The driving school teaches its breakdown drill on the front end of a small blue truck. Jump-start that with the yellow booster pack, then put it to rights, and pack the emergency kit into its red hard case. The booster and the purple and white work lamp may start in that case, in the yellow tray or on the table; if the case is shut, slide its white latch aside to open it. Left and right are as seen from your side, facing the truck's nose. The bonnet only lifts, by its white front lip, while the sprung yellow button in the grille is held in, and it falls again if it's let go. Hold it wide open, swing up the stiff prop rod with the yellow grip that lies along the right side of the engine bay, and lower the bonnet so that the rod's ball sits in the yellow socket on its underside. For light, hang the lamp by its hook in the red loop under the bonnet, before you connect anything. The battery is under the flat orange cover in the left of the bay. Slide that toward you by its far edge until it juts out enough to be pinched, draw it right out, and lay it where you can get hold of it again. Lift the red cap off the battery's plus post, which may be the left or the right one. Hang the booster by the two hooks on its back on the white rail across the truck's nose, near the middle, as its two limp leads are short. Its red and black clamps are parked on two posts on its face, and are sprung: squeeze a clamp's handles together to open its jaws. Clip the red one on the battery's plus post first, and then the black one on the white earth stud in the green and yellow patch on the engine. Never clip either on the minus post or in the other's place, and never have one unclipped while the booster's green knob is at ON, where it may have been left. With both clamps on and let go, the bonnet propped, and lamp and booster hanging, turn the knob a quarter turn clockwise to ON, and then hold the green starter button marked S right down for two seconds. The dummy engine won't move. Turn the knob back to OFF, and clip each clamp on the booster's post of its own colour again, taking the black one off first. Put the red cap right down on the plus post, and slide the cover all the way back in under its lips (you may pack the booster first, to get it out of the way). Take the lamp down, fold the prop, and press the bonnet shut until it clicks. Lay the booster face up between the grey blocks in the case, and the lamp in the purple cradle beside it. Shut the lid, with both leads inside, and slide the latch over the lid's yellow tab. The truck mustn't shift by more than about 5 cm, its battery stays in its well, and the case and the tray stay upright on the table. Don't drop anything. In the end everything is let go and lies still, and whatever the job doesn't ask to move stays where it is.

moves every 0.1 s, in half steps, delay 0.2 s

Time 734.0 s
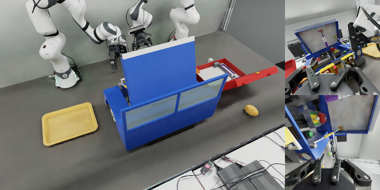C545 R452693497500524403493403476039e361599553 L500696550512514402405529493085e569599648

R465446432486508503500 L467616514496492502500
R463442428484508505500 L477620512494488504500
R460438418482512505500 L483628511492486507500
R470444436484508503500 L485610509496488502500
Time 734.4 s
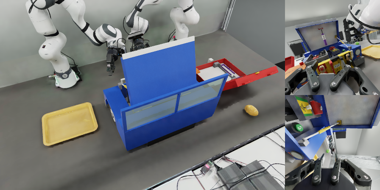C545 R447691487491522403494403478039e360599552 L497706551514508401404524489085e558605636

R469442434484510505500 L498616506494486504500
R469440430482512507500 L514616503492482507500
R467436420478514507500 L524622502491478509500e413608424
R473442426480512507500 L536618502491476509500e423608427
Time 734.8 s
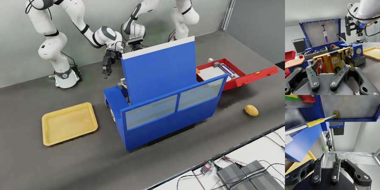C545 R441688477483518403495402483039e360599550 L497717552518503402403517482085e548613626

R482452441482510505500 L542610501493474509500
R491462457486506505500 L546598501496476506500
R500466468486504505500 L544584501498476504500
R504470474486502505500 L542570505500478502500
